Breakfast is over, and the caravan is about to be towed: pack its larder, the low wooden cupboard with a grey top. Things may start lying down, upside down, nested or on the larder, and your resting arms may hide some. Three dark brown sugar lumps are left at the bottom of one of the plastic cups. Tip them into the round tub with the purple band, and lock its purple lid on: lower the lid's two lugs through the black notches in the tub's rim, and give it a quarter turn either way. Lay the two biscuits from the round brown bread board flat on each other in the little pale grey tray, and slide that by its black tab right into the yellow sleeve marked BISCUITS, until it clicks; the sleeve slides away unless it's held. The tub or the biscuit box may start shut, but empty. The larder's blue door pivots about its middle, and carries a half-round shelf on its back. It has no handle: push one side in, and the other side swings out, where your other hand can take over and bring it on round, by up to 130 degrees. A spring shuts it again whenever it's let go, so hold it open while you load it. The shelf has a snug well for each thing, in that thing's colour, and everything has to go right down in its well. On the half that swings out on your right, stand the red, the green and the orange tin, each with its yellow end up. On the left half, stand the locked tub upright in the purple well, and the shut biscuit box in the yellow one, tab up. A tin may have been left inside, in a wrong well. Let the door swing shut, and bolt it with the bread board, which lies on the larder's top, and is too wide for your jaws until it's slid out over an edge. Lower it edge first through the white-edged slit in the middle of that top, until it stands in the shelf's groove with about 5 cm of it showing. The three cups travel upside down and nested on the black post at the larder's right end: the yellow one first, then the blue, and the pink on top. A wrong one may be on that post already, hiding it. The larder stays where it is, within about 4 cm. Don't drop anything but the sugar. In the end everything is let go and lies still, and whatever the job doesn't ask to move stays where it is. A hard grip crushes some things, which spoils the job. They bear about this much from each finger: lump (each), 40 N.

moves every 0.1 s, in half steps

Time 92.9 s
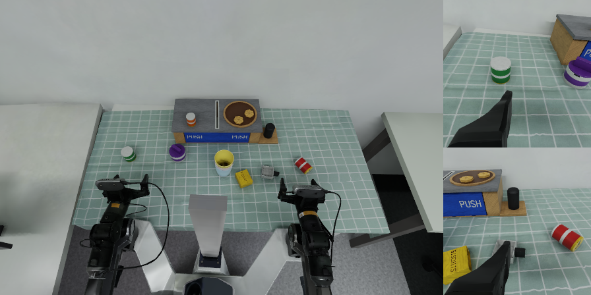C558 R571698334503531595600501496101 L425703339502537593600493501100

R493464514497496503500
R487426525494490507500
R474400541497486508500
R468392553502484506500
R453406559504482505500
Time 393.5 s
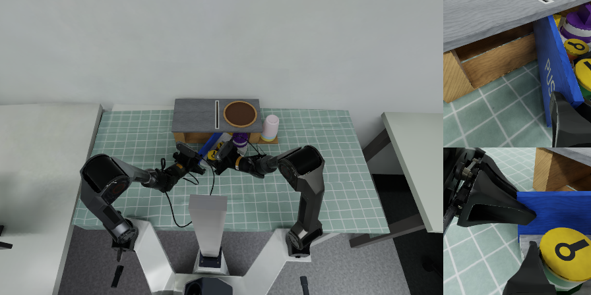C558 R493721370425546547554502584050 L484720370546551573584501446008

R497510503500502500514
R497510503500502500510
R497508503501500502508
R497502503
R497498503
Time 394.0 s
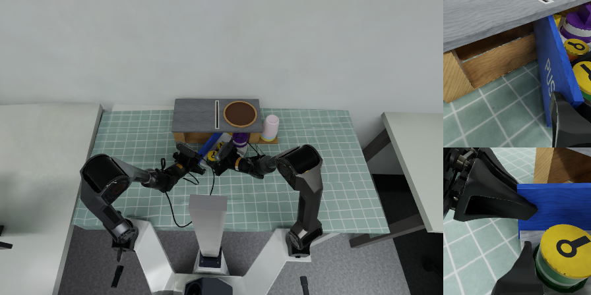C558 R493723369425547547554502584060 L484720370546551573584501446008

R497494503
R513486494501502502500
R529478486
R542472476497506499500
R549470472496508500500
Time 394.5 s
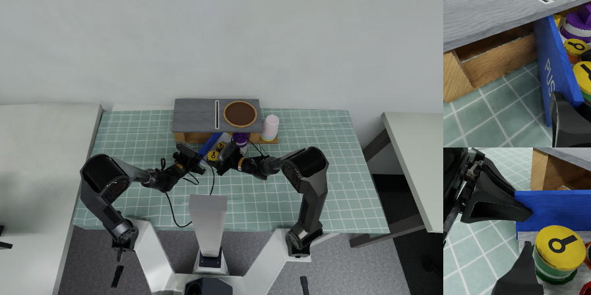C558 R496719369425545549555502583060 L484720370546551573584501446008

R552470469493512499500
R556474467490516498500
R558476462486522497500
R559478460484528498500
R568480465478536501500
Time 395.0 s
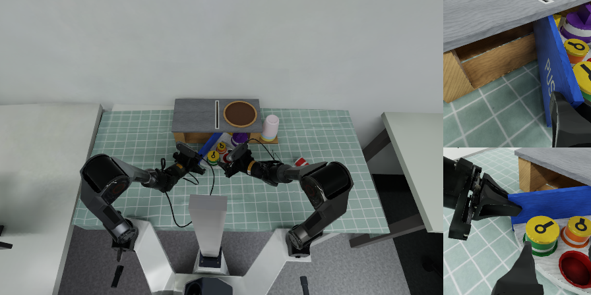C558 R507711362432547556566506575060 L484720370546551573584501446008

R574484470477542503500
R575490481476542506500
R573494488477542508500
R562498493479538507500
R557502495481534506500
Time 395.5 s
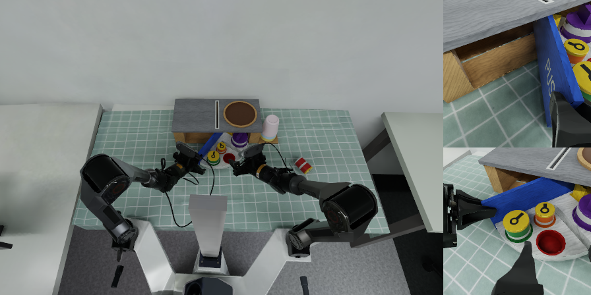C558 R519706361446551567583518553060 L484720370546551573584501446008

R553504497481530506500
R552504495483530507500
R552504495482532510500
R553502497482532510500
R553502497482532510500
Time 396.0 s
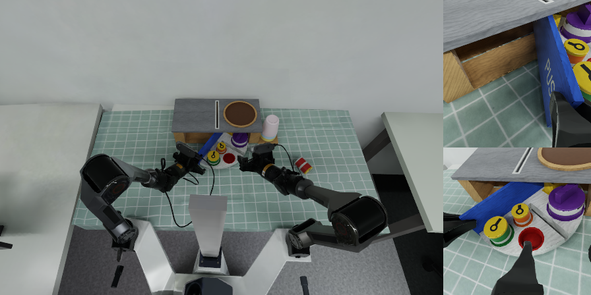C558 R528705362457554572590527533060 L484720370546551573584501446008

R551502498481532510500
R550502496480532513500
R548500495480534515500
R545496494481534517500
R543494493483532516500
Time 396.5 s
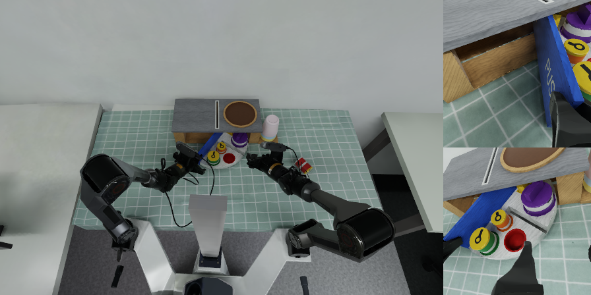C558 R537704362468559574592539509060 L484720370546551573584501446008

R539494490484530518500
R537496489482530519500
R536496487482530519500
R536496487482530519500
R534498488482530519500
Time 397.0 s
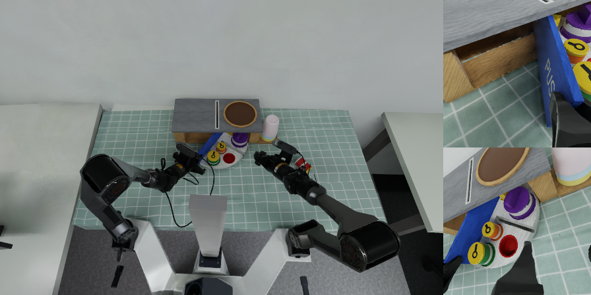C558 R544703361475564573586550486060 L484720370546551573584501446008

R532500488483530520500
R533502490481530521500
R533502490481530521500
R531502491482528519500
R528502490484526518500
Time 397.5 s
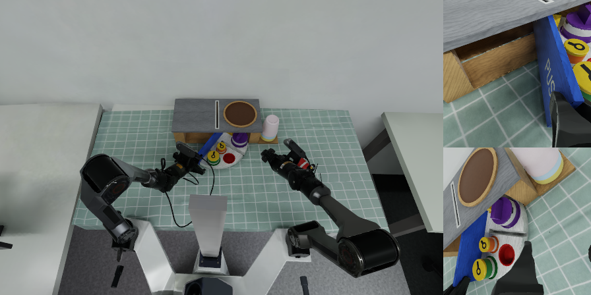C558 R551703360481569570573558463060 L484720370546551573584501446008

R529504492483526516500
R530504494482528519500
R531504496482530519500
R531508496482530519500
R533510495480530519500
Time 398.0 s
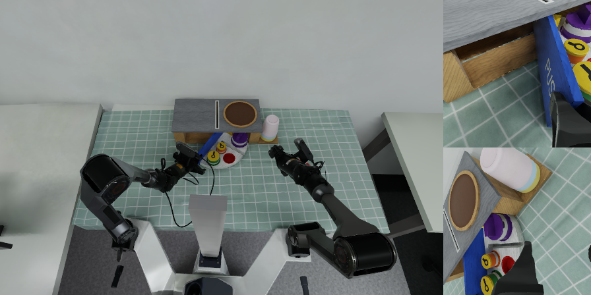C558 R557703360486573567556562445060 L484720370546551573584501446008

R533514497480528519500
R534516498480528519500
R534516498479528518500
R534514498481528517500
R533514497482528519500
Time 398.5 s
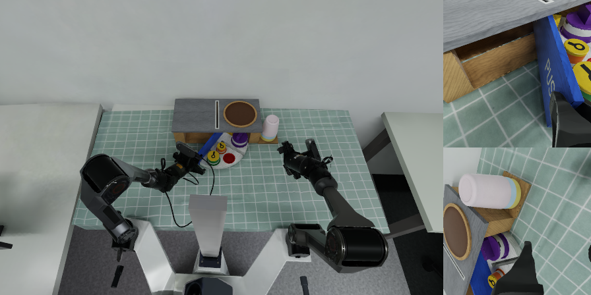C558 R565704362490578562535561429060 L484720370546551573584501446008

R533514497483528520500
R532514497482528523500
R520512496487518516500
R515510496488516514500
R515510494488516514500
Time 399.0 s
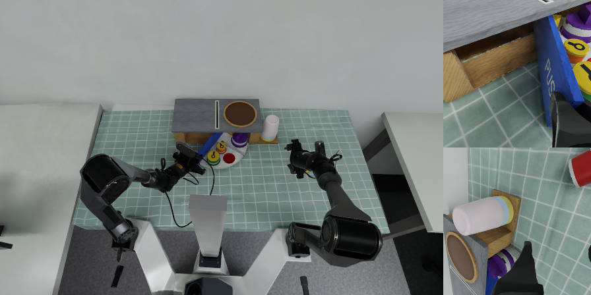C558 R571705363491581558516559420060 L484720370546551573584501446008

R517508495488516514500
R510508493489512511500
R508508492489510511500
R510508493490512513500
R512508493491514515500
